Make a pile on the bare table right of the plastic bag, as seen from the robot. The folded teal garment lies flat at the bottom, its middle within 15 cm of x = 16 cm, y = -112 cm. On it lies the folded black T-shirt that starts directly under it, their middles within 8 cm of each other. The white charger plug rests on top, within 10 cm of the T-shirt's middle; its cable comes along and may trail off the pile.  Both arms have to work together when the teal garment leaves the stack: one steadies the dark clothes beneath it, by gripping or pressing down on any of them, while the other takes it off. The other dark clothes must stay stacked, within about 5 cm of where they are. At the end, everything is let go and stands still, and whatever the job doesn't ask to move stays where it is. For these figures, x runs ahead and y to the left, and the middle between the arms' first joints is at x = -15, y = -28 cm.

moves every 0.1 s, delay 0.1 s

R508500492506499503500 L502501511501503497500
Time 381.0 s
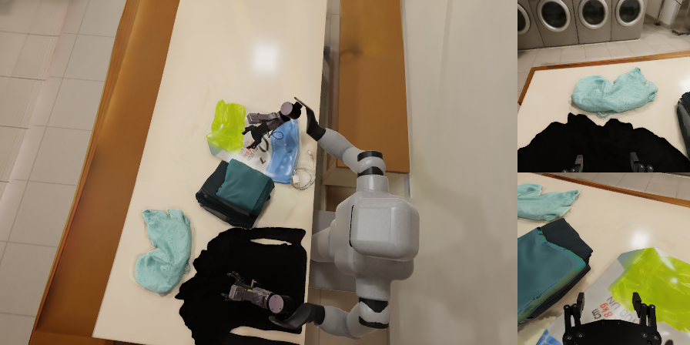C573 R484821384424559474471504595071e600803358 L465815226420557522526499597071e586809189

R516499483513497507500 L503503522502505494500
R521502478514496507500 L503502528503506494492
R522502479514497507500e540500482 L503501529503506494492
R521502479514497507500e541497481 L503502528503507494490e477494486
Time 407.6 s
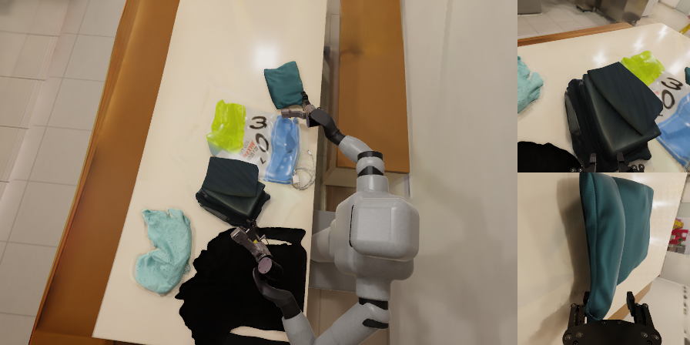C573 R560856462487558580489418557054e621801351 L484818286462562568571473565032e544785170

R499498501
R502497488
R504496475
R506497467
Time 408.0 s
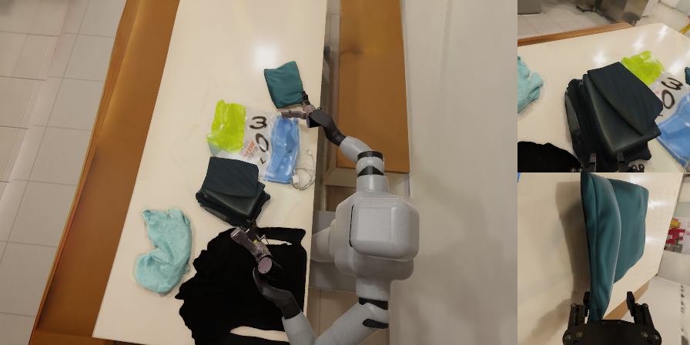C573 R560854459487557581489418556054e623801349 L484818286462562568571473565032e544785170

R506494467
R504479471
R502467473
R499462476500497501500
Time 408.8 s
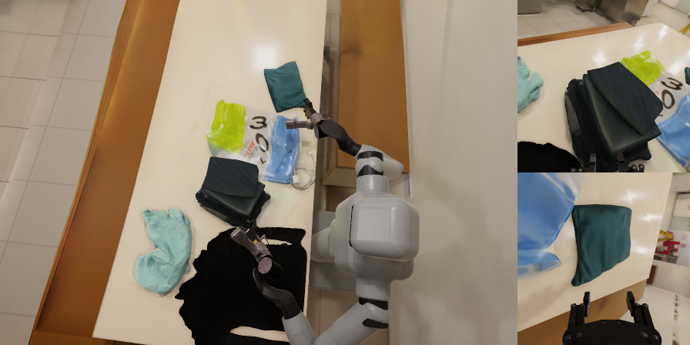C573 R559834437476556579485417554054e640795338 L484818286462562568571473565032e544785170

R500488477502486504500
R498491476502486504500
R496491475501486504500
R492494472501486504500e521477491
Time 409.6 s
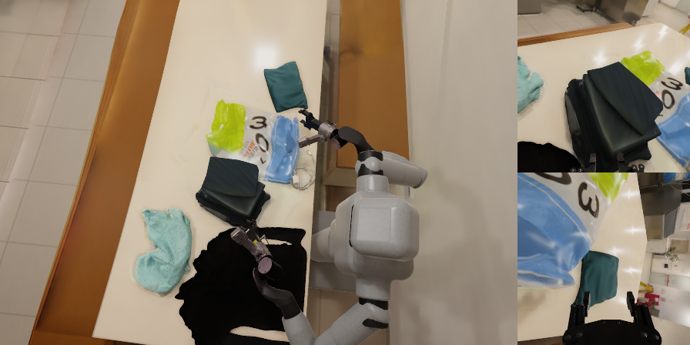C573 R552827418441546566477412541054e654781328 L484818286462562568571473565032e544785170

R484503473501491502500e507488505
R484502473502491502500e508487509
R482503470503489501500
R481503471502490502500
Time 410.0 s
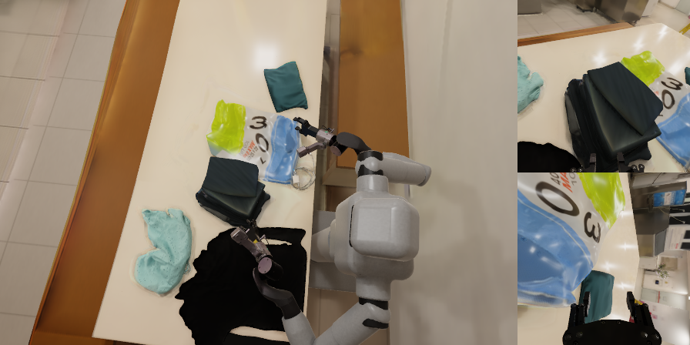C573 R544827407431541559475409534054e657778329 L484818286462562568571473565032e544785170

R482503472502491502500
R480502470502490502500
R481502472502490502500e501496511
R481501472502490502500e500497513
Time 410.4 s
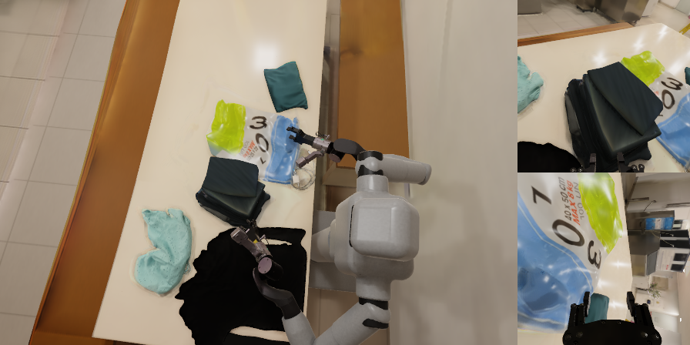C573 R536827395422537550473407526054e657777331 L484818286462562568571473565032e544785170

R481503470502489502500
R482503472502490502500
R482503473502491502500
R479501471502490502500
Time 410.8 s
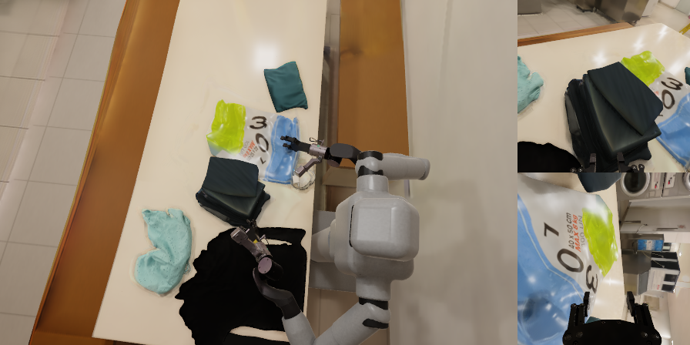C573 R528827384414532539473406519054e656777335 L484818286462562568571473565032e544785170

R481501472502490502500
R481503472502490503500
R481506470502490503500
R483505473502492502500
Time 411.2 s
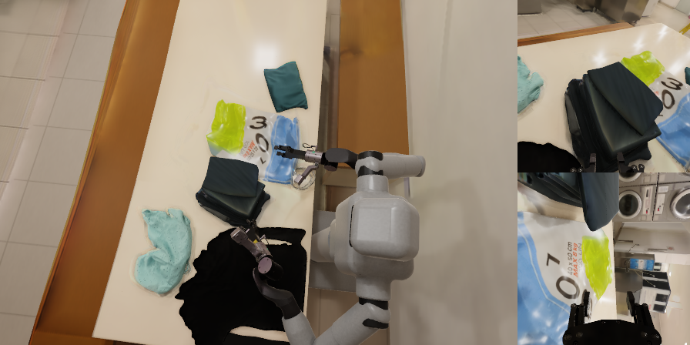C573 R520828372408528527474404511054e654780338 L484818286462562568571473565032e544785170

R486508472501492502509
R487511471501492502509
R489512474500493502506
R493507484500496501500
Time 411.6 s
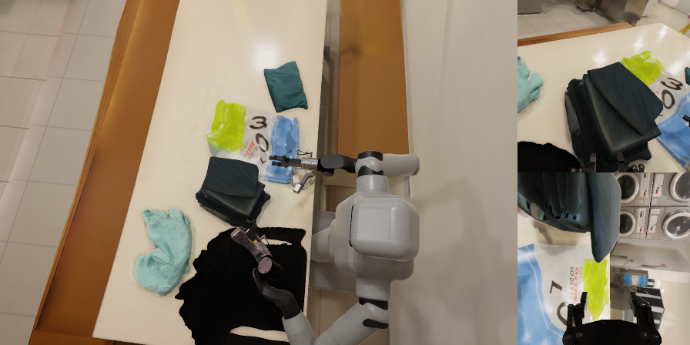C573 R515831361405524517476403506062e651783340 L484818286462562568571473565032e544785170

R496507488500498501507
R496508487500497501507
R496509486
R496506489500498501500
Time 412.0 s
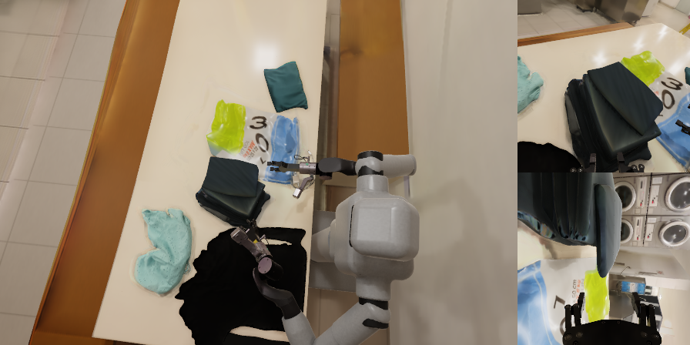C573 R512834355403523513478403504069e649786340 L484818286462562568571473565032e544785170

R497505491
R498505493499498500500
R498504494
R498504494500499501500
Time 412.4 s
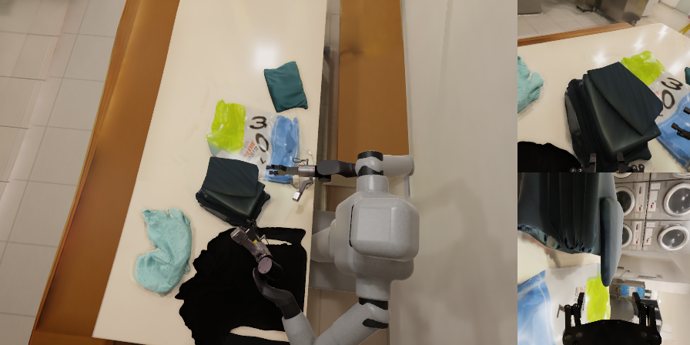C573 R511836351403522510478402504070e647787340 L484818286462562568571473565032e544785170

R498504494
R499504494500499500500
R499502496
R500502499
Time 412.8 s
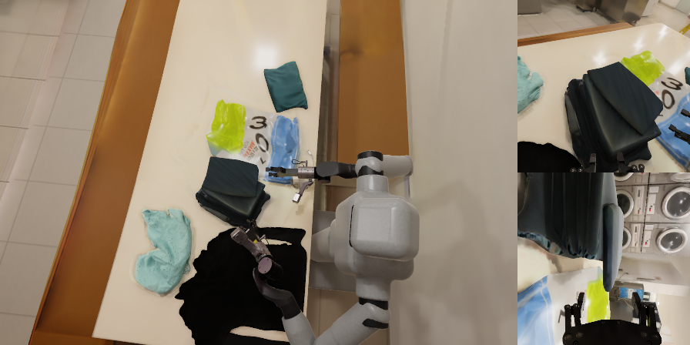C573 R511837349403521509479402503070e646788340 L484818286462562568571473565032e544785170

R500501499
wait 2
R485502501
R470504502
R476501502
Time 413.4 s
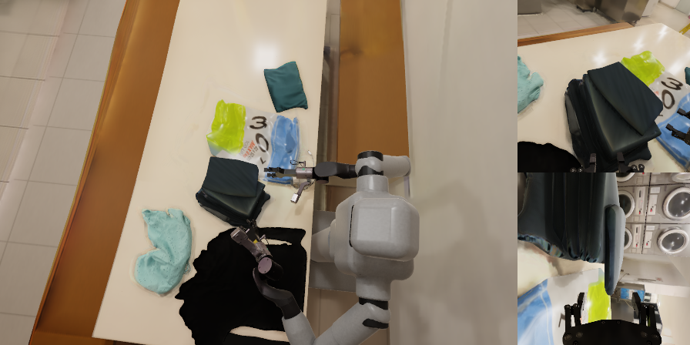C573 R507838349403522509478402503070e644790340 L484818286462562568571473565032e544785170

R478500502
R474504502500499500500
R470501502
R472500502
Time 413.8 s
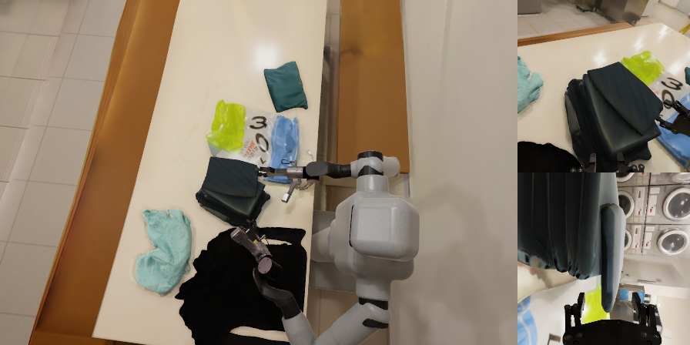C573 R497839350403521508479402503070e636796342 L484818286462562568571473565032e544785170

R479499502499500501494
R485498501500500501494
R493499500500500500460
R498500500500500500460
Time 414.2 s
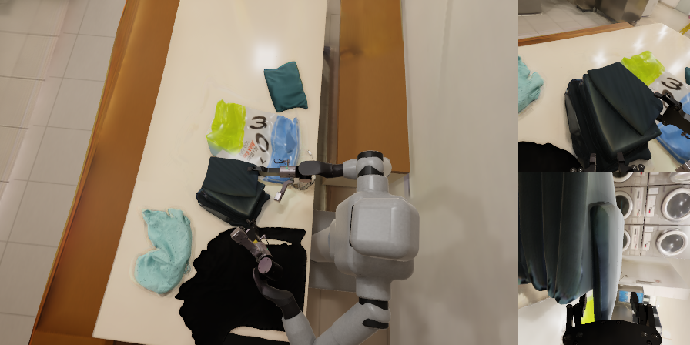C573 R489839351402520508480402503058e630800343 L484818286462562568571473565032e544785170

R500501500500500500460
R500500500500500500467
R500499500500500500479
R501503500500500499487
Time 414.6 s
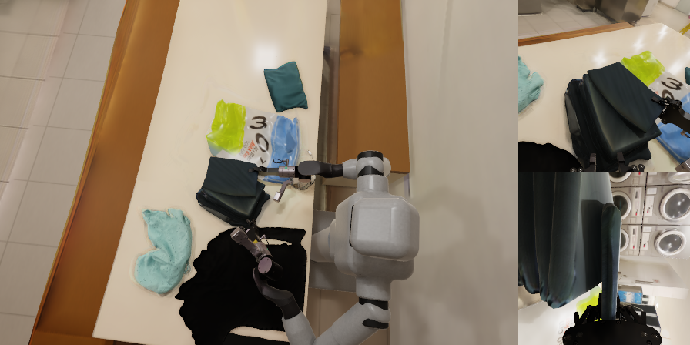C573 R489838351402519508481402503014e629801343 L484818286462562568571473565032e544785170

R501503500500500499487
R501503500500500499487
R494489505
R487475509
R482464512
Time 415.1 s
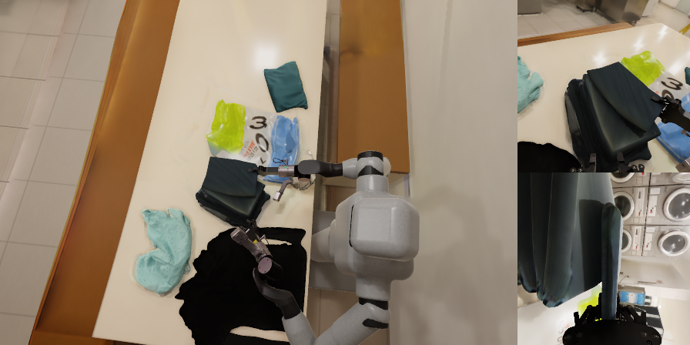C573 R488837352403522507478403504014e629801344 L484818286462562568571473565032e544785170

R480458512
R480459511
R480459511
R487472508
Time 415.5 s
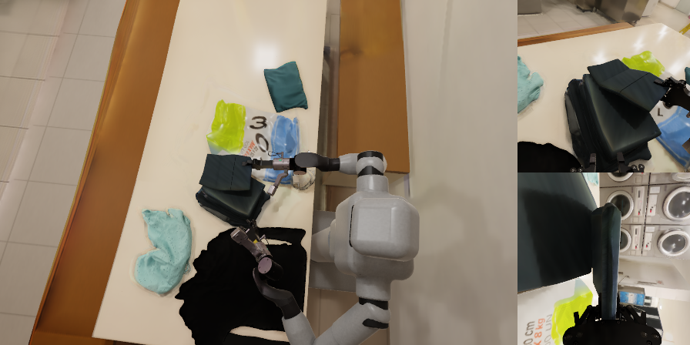C573 R481824356403523507477403504014e625801347 L484818286462562568571473565032e544785170

R494485504
R498494501
R498494500
R498494500
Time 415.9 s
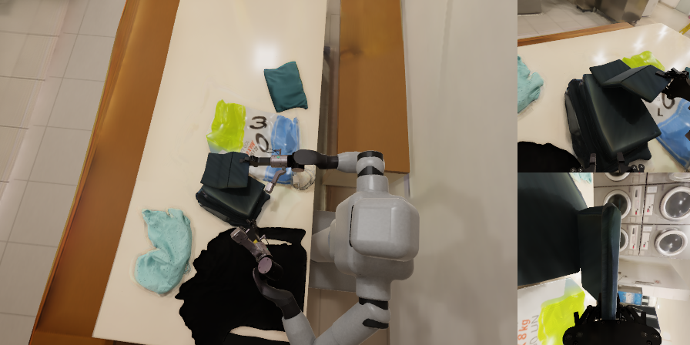C573 R479820357403522508479402503014e623802349 L484818286462562568571473565032e544785170

R499495500
R500497500
hold
hold
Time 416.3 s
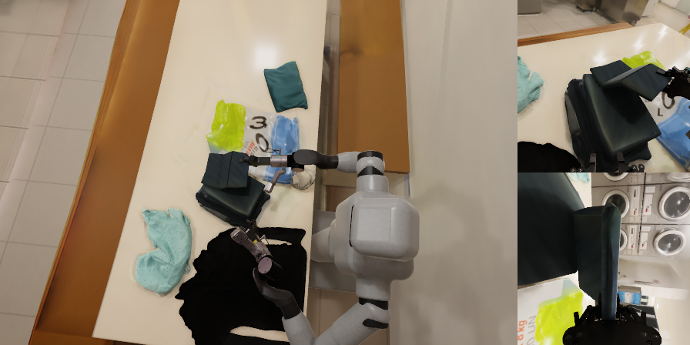C573 R478819357402521508479402503014e623802349 L484818286462562568571473565032e544785170

hold
hold
hold
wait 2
R491484511
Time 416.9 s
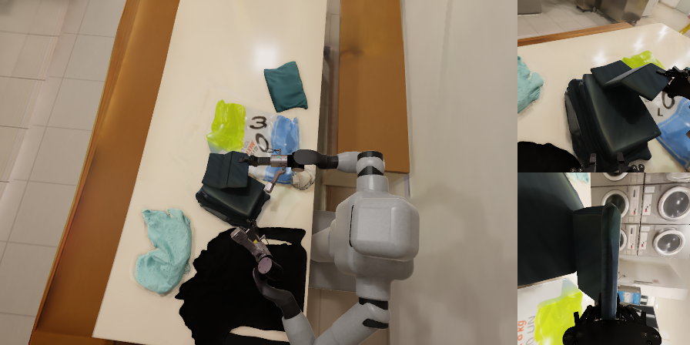C573 R478819357402521508480402503014e622802349 L484818286462562568571473565032e544785170

R482468522
R477456529
R478457528501501501490
R486464532501504500490
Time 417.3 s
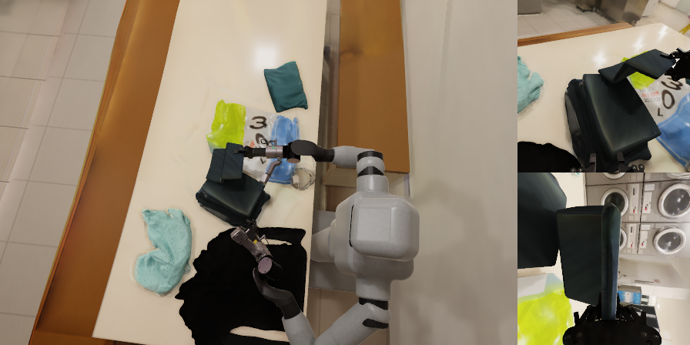C573 R472808366403522508478402504014e616802354 L484818286462562568571473565032e544785170

R492470535500505500490
R501481536500507499490
R508489537500508499490
R509494529499507498490
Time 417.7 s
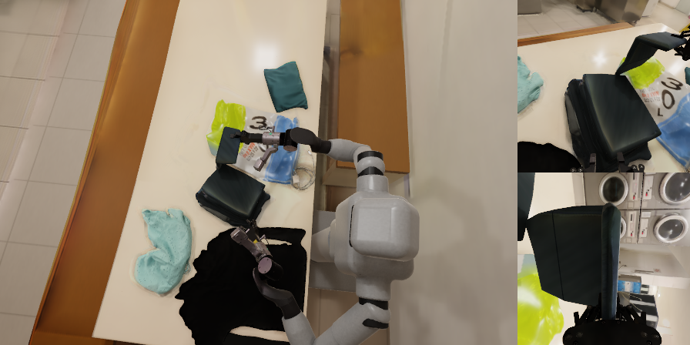C573 R471798380404523516478403506014e611801359 L484818286462562568571473565032e544785170

R511497529499507498490
R513497531499508498490
R514499533500509497490
R513498532500508498490
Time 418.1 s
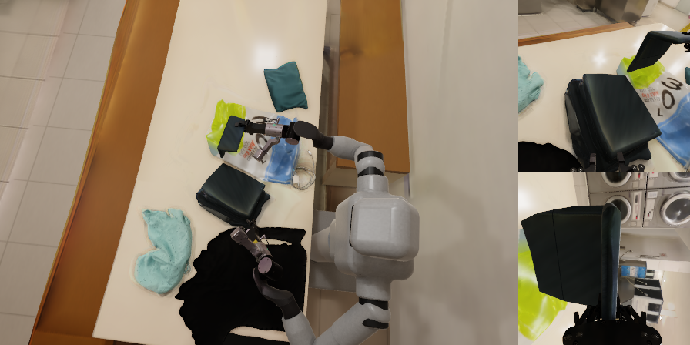C573 R476797393407526527476404511014e612800359 L484818286462562568571473565032e544785170

R514498533499508498490
R514500533499509497490
R514499532499509498490
R514499533499509498490
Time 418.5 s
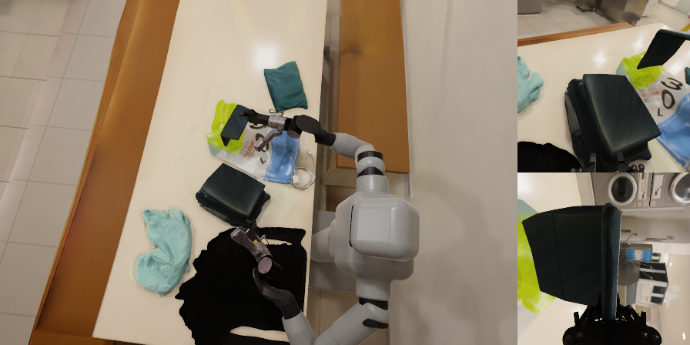C573 R481796406412530537474405515014e613799361 L484818286462562568571473565032e544785170

R514499533499508497490
R514499533499508497490
R514498534500509498490
R514498532500508498490
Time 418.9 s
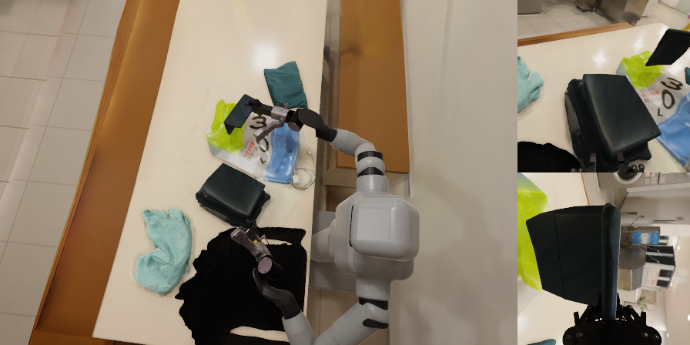C573 R487796419419534547473406520014e613798362 L484818286462562568571473565032e544785170

R515499532499508498490
R515500533499508499490
R514500531499508499490
R515501532498508498490
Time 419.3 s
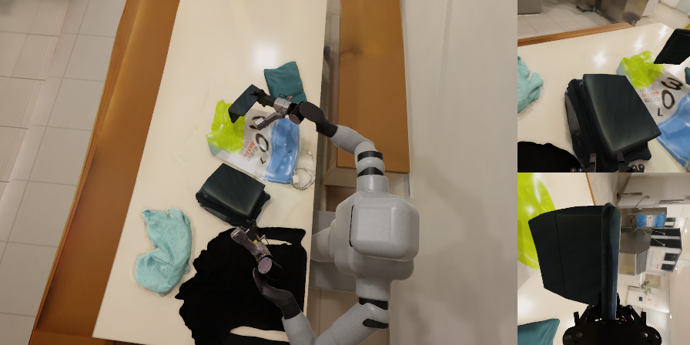C573 R493796432425536556473407524014e612797364 L484818286462562568571473565032e544785170

R516500533499508498490
R516500532499508499490
R516502531499507499490
R517502532499507499490
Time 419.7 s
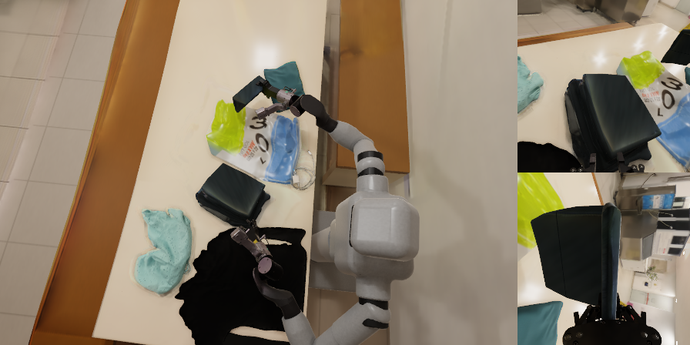C573 R500797445433539563474408529014e611795366 L484818286462562568571473565032e544785170

R517502531499507499490
R517503531498507499490
R518504531498507499490
R518503530499507499490
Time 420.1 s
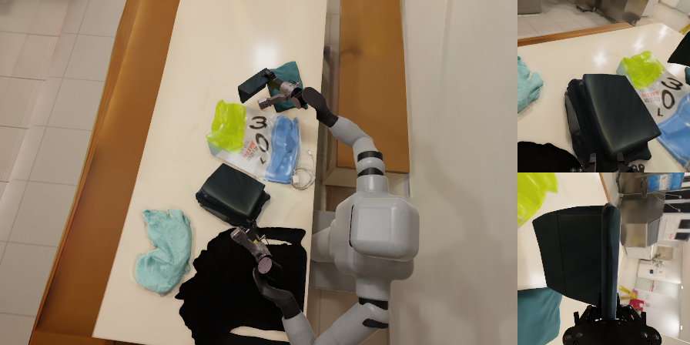C573 R507799457440542568476409534014e610794369 L484818286462562568571473565032e544785170

R517503530499507499490
R518502532498507499490
R517502531498507499490
R517502531499507499490
